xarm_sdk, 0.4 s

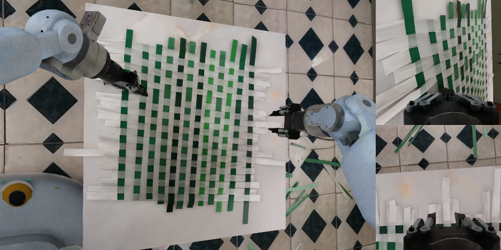R 325 -660 49, 0 -10 -99, -100 8 -1, 35. L 397 -301 9, -28 -78 -57, -18 -54 82, 0. Camera 306 -20 849, 1 -43 -90, -1 -90 43
right.set_servo_cartesian([325.2, -659.6, 49.3, -179.5, -5.7, -94.4])
right.set_gripper_position(290)
left.set_servo_cartesian([397.2, -300.6, 8.8, 124.6, 0.3, -19.4])
left.set_gripper_position(0)

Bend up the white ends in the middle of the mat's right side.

right.set_servo_cartesian([316.7, -706.3, 16.4, -179.9, -15.0, -95.0])
right.set_gripper_position(287)
left.set_servo_cartesian([398.4, -298.1, 6.1, 124.8, 0.3, -19.4])
